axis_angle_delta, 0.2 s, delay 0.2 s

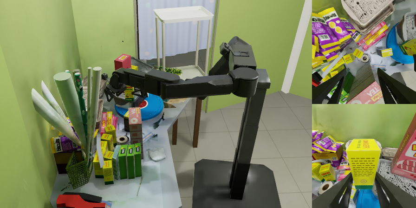R 616 -58 216, 97 13 -20, 14 -99 2, 47. L 686 154 300, 32 -12 -94, -44 -90 -4, 70. Camera 230 1564 1254, 12 -82 -56, -99 -15 0

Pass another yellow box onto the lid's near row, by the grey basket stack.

right position: -0.1 -1.1 0.7; rotation: 0.10 -0.05 -0.99 11.4; gripper: 4.0
left position: 0.4 5.2 -4.2; rotation: -0.14 -0.10 0.99 10.9
